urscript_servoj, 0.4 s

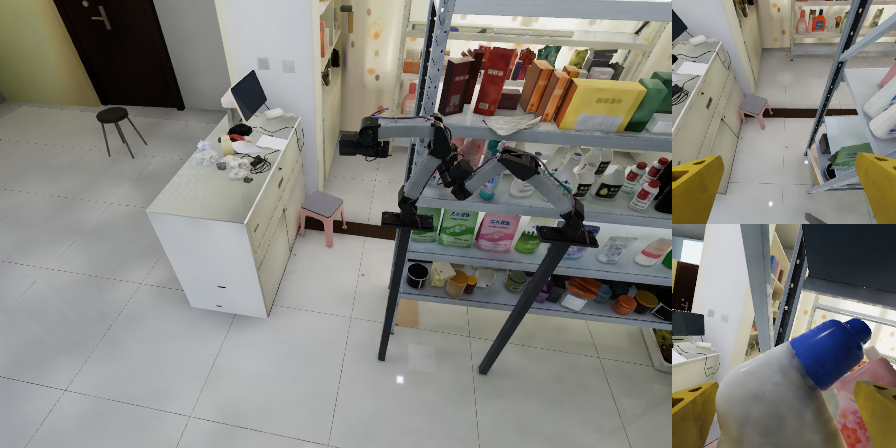R joints 73 147 90 86 50 -40, 296 208 181, 90 31 31, 23 -93 27, 94. L joints 92 72 67 -89 60 93, 138 490 258, 86 -1 -50, -1 -100 1, 94. Camera -1119 448 1031, 72 10 -69, 14 -99 0
servoj([1.2690, 2.5702, 1.5660, 1.5041, 0.8645, -0.6901]) # right
rq_move(0) # right
servoj([1.5971, 1.2541, 1.1696, -1.5455, 1.0419, 1.6279]) # left
rq_move(0) # left

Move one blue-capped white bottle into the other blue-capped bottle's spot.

servoj([1.2690, 2.5726, 1.5664, 1.4981, 0.8619, -0.6911]) # right
rq_move(11) # right
